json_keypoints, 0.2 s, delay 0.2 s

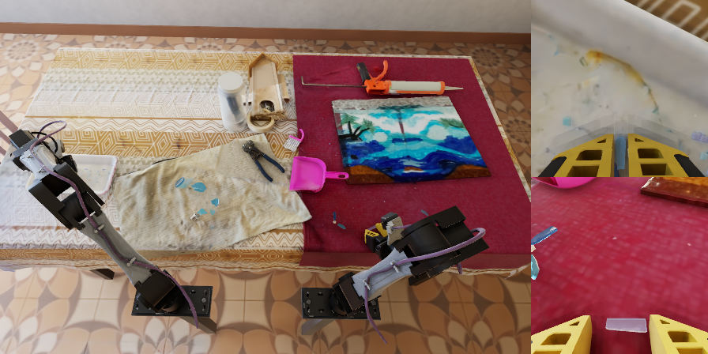R 216 -355 12, 77 44 -47, 48 -87 -2, 33. L 396 640 14, 33 15 -93, 43 -90 0, 4. Camera -148 -16 955, 50 0 -87, 1 -100 1
{"right": {"points": [123.6, -407.5, 67.5, 202.9, -331.5, 12.3, 228.8, -378.3, 11.0]}, "left": {"points": [356.5, 621.6, 126.2, 401.0, 629.0, 14.3, 390.5, 651.1, 14.3]}}

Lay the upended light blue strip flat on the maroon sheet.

{"right": {"points": [127.5, -417.9, 123.4, 213.6, -358.6, 59.0, 238.5, -403.0, 72.9]}, "left": {"points": [356.4, 621.5, 126.2, 400.0, 631.0, 14.3, 391.4, 649.1, 14.3]}}
